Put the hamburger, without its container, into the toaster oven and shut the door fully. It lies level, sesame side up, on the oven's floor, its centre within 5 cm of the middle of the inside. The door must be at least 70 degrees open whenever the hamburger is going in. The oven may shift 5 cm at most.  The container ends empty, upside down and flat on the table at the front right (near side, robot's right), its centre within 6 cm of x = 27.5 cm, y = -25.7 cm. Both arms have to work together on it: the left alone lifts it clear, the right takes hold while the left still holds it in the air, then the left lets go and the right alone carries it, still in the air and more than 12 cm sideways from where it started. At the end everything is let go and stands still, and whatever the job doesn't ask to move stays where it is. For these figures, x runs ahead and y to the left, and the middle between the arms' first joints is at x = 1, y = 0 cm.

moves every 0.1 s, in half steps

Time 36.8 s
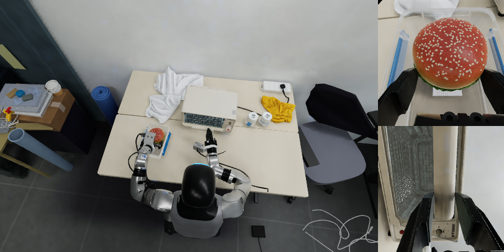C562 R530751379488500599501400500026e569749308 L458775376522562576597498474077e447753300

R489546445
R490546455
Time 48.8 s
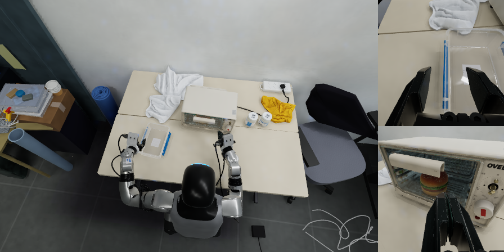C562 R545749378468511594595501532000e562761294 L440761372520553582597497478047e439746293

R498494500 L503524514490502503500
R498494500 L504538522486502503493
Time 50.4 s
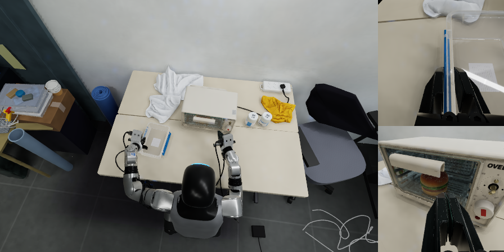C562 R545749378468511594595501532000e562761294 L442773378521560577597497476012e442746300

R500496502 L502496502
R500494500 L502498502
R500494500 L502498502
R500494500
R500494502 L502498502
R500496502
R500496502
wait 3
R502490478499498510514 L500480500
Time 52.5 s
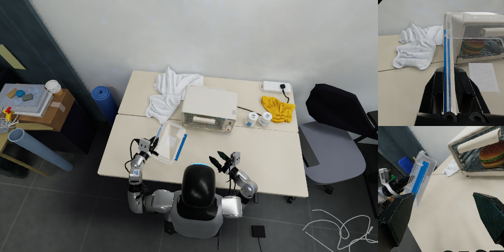C562 R535742342429503570558559556075e561765282 L467744365547512588588492454012e447757285

R457500448484464526507 L622462471543524484490
R475504468491478513500 L624476475539522486490
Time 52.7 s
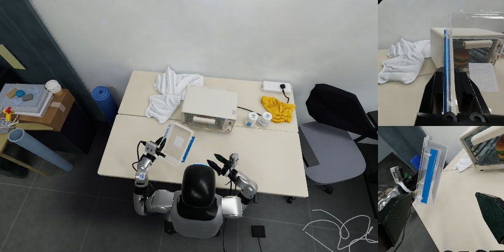C562 R532741338423500563549564559080e561765281 L477741363552498585585493448012e452762284

R486506483495488507500e524494472 L628482474537522487490
R493506493496496502500e527492469 L606488478531518489490
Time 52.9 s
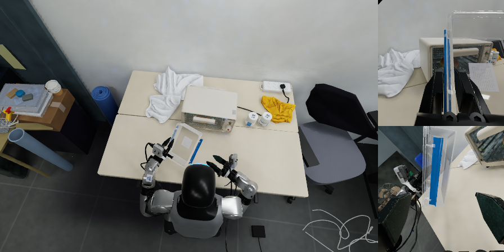C562 R531742337421500561546565560080e563764279 L487740361556487582582495443012e458765283

R496504498 L585492482523516492490
R496500498 L551496487514510497490
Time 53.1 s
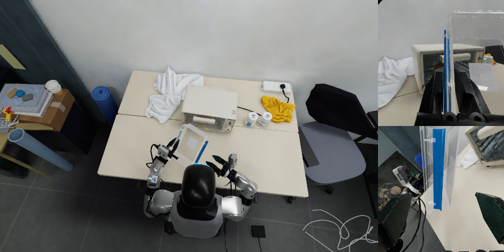C562 R530741337421500561546565560080e564764278 L492739361558481579581497441012e461766283

R500504496 L529500491504506500490
R500506496 L516500495
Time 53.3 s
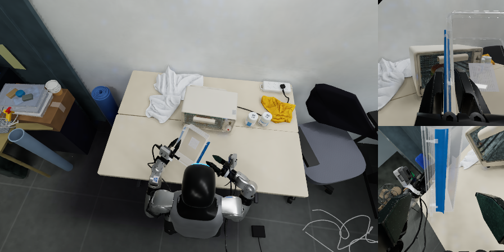C562 R530741337421499561546565560080e564764278 L493739360558480579580498440012e461767283

R500506496 L514500495
R500506496 L512500495
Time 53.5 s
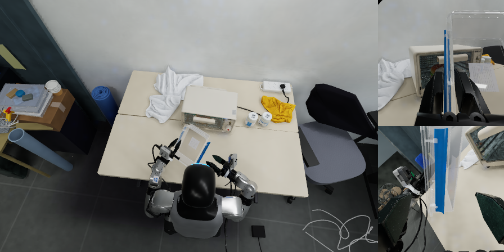C562 R530741337421499561546565560080e564764278 L494739360558480579580499440012e462767283

R500506496 L512500495
R500506496 L512500495
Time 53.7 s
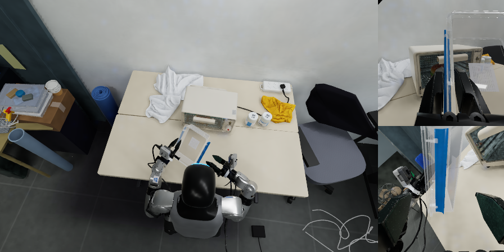C562 R530741337421499561546565560080e564764278 L494739360558480579580498440012e462767283

R500506496 L512500495
R500506496 L512500495
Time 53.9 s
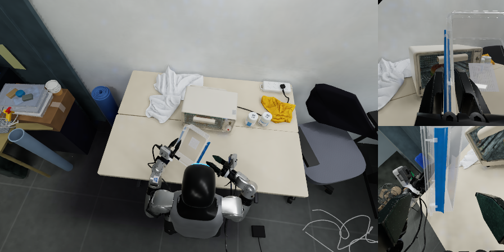C562 R531742337421500561546566560080e564764277 L494739360558480579580498440012e462767283

R498504498 L512500495
R498504498 L512500495
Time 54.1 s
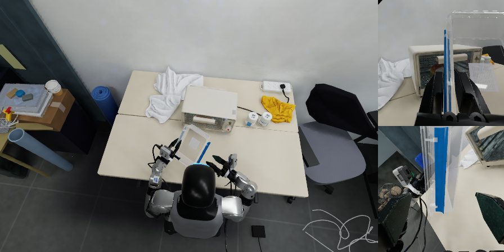C562 R530742337421500561546566560080e564764277 L494739360559480578580498440012e462767283

R498504498 L510500495
L506500497
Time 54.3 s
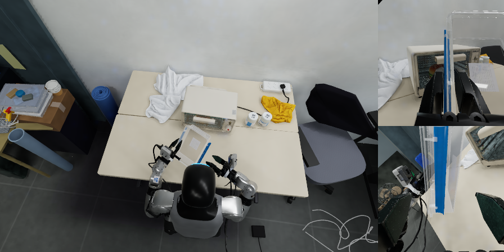C562 R530742337420500561546566560080e564764277 L495739360559480578579498439012e462767283

hold
hold
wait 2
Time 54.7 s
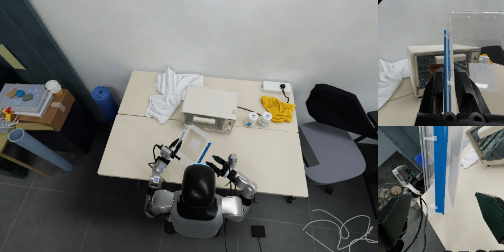C562 R530742337420500561546566560080e564764277 L495739360559480578579498439012e462767283

hold
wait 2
R489498509
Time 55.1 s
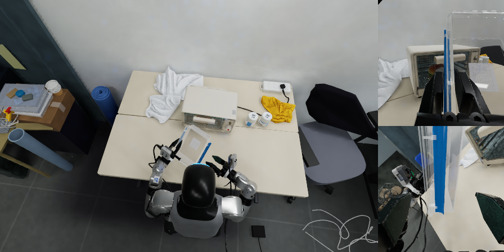C562 R530742337421501561546566559080e564764278 L495739360559480578579498439012e462767283

R478494520
R462490529e499500528
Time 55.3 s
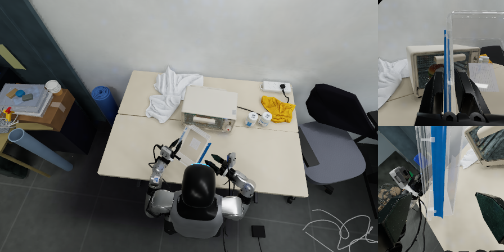C562 R528742339421501561546566559080e564764279 L495739360559480578579498439012e462767283

R455492534e495500533
R453496534
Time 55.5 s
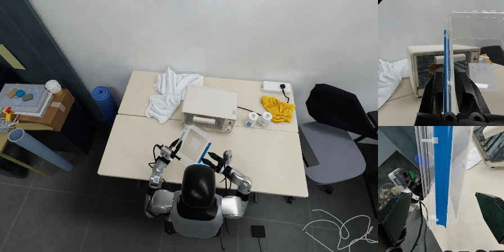C562 R525741341420500560545566560080e564764281 L495739360559480578579498439012e462767283

R457500536
R466502527
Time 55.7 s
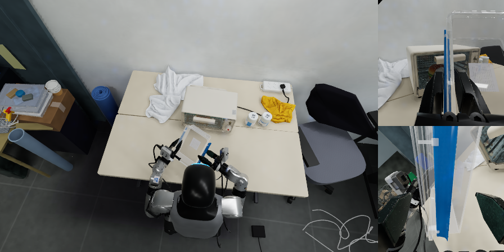C562 R520741344420500560545567560080e561764285 L495739360559480578579498439012e462767283

R476502520
R485500511500500498460
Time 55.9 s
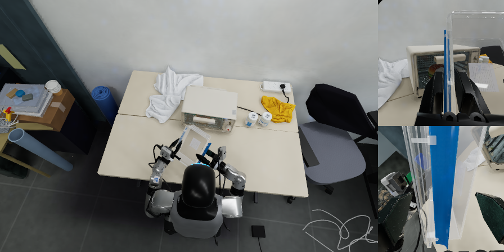C562 R518741346420501560545567559073e560764286 L495739360559480578579498439012e462767283

R493498507500500498460
R498498502502500500460
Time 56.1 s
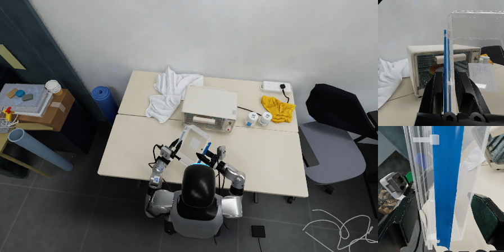C562 R518741346420501560545567559060e560764287 L495739360559480578579498439012e462767283

R498498502502500500460
R498498502502500500460
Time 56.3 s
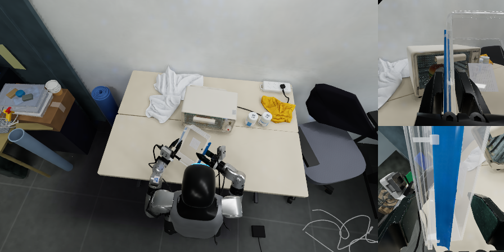C562 R518741346420501560545567559060e560764287 L495739360559480578579498439012e462767283

R498498502502500500460
hold
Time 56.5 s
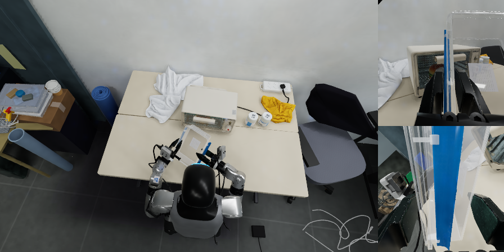C562 R518741346420501560545567559060e560764287 L495739360559480578579498439012e462767283

hold
hold
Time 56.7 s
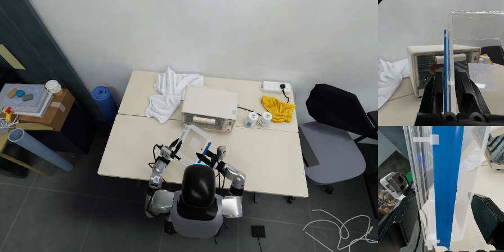C562 R518741346420501560545567560060e560764287 L495739360559480578579498439012e462767283

hold
hold
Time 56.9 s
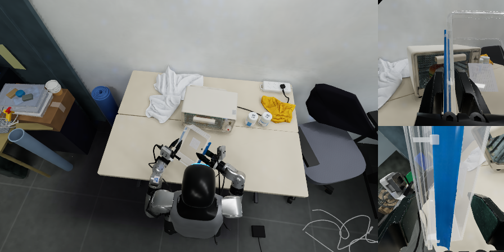C562 R518741346420501560545567560060e559764287 L495739360559480578580498439012e462767283

hold
L502500498500502500525
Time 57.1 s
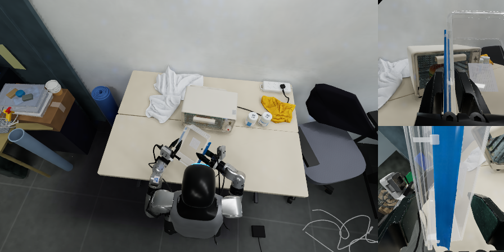C562 R518742346420501560545566559060e559764287 L495739360559480578579498439015e462767283

L502500498500502500525
R500496498 L500500500500500500518
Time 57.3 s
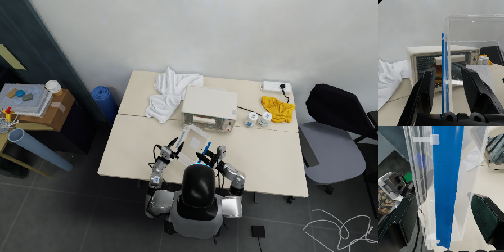C562 R518742347421502561546566559060e559764287 L495738359560479578579499439034e462767283

R498494498
R498494498
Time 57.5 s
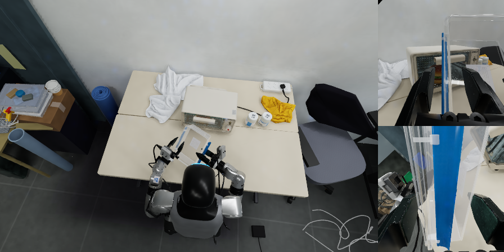C562 R518742347420501561546566559060e559764287 L495738359560479577579499439036e462767283

R498496498 L498504502
R500496496 L498504502
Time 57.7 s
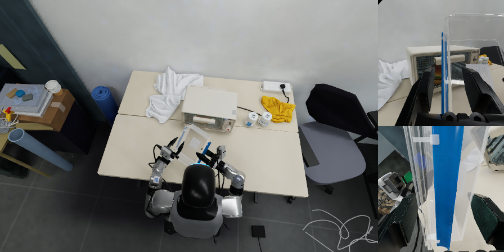C562 R518742347420501561546566559060e559764287 L495738359560479577579499439036e462767282

R500496496 L489502489
R500496496 L480504476
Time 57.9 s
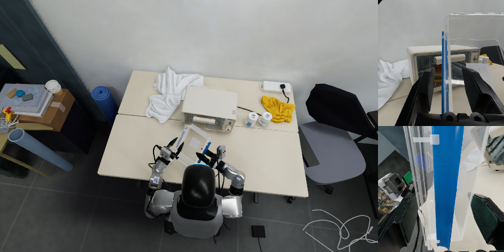C562 R518742347420501560546566559060e559764287 L494739358559480578579498439036e461766281

R519494488511504491490 L462500459
R538490478522508480490 L454496452
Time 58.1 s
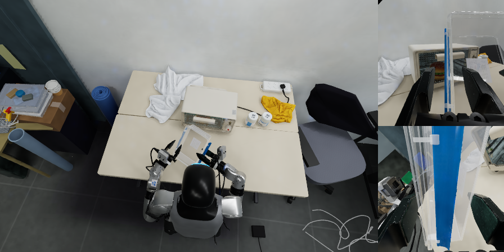C562 R519741345421501561548563561060e561764286 L491740355559480578579498439036e460765276

R568490472537516463490 L437496470502500498532
R586490472546522450490 L427498490504500498532
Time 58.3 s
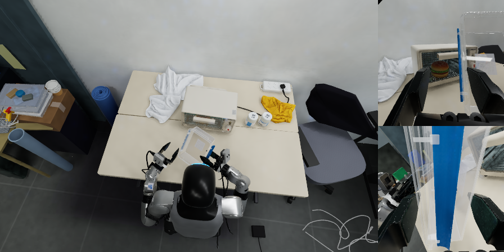C562 R525741342424504564558549565060e565763281 L486739352560479577579499439057e459764273

R597494481553526441490 L432504506502500498533
R600496491555528437490 L445508511498498498517
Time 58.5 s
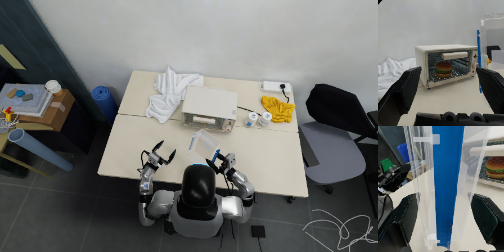C562 R533741340429507570569529567060e570761274 L481739352560479577579499439077e457763273

R604500497554528433490e534464409 L466506507498498498508
R604498497554528429490e520464412 L482502504
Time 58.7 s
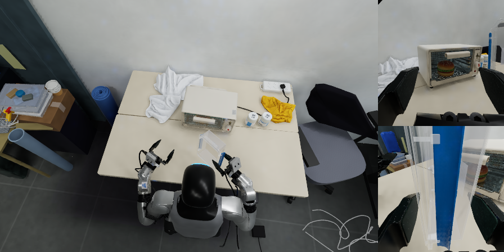C562 R542742339436510577577505563060e572758266 L478740353560479577579499439081e456763273

R602498497554526427490 L490502501
R602502497554526425490 L494502501
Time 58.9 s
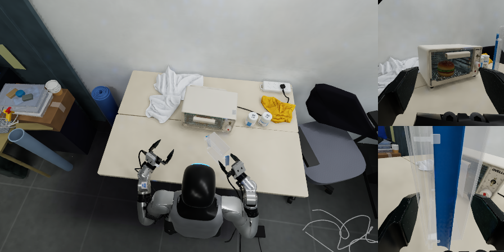C562 R550742339444509582580480557060e572756260 L478740353560478577579498439081e456763273

R602514493545526420490 L494502503
R597524489537524416490 L494502503
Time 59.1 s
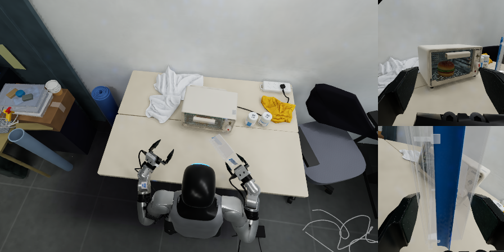C562 R558743338452510587576455546060e570756256 L478740353560478577579499439081e456763273

R589534486526524413490 L494502501
R585542484520524412490 L494502501
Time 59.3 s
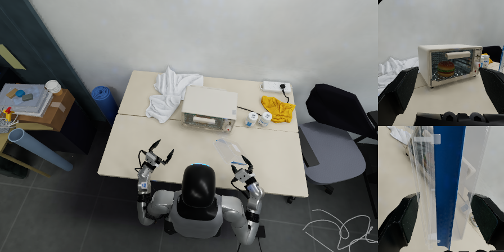C562 R565746337461513591565434537060e568755254 L478740353560478577579499439081e456763273

R583548483514524410490 L494502501
R583548483510526411490 L494502501
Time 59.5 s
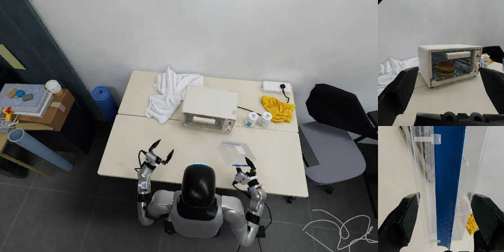C562 R572750336472517594548418530060e567755252 L478740353560478577579498439081e456763273

R581550481508526411490 L494502501
R581550481506526411490 L494502501
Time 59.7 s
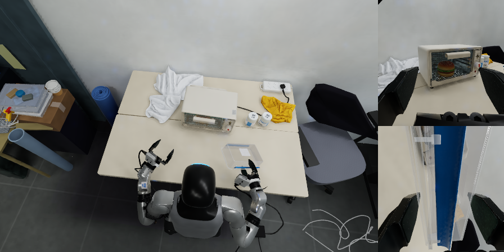C562 R578754335484520597527407524060e565756252 L478740353559478577579498439081e456763273

R565558482504520429490 L494502501
R551562483501516448490 L496502500
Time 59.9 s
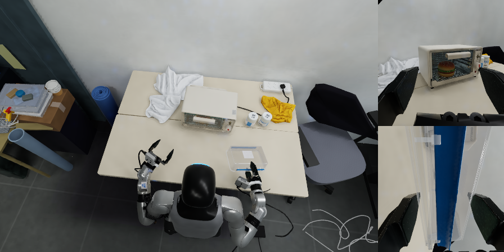C562 R582758334492521598513403522060e563757252 L478739353559478577579498439081e456763273

R529558487499508470490 L498502500
R517554490499504484490 L498502502
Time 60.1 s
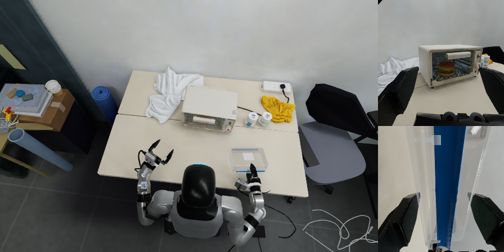C562 R584765334497521598502402521060e561758253 L478739353559478578579498439081e456763273

R511540493499502494490
R509530493
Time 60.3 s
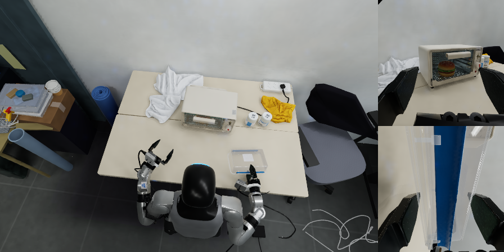C562 R585768333497521598501402521060e561759254 L477740353559478578579498439081e456763273

R505516493
R507506493
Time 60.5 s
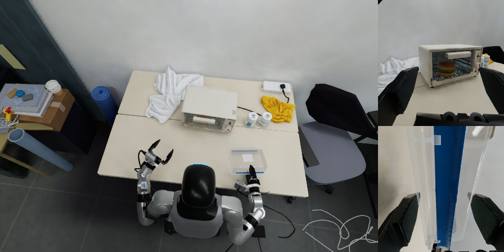C562 R585769333497520598501402520060e561759254 L477740353559478578579498439081e456763273

R507504493498502498522
R507504493498502498522
